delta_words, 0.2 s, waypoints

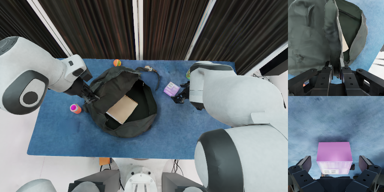R 195 802 343, -46 80 39, -63 1 -78, 85. L -197 591 228, 34 94 -1, 53 -20 -83, 11. Camera 848, 1 93 37, 100 -1 0

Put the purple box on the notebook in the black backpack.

R left 12 down 18 away 13 tipleft 1 close 1 L right 0 tipaway 0 close 11
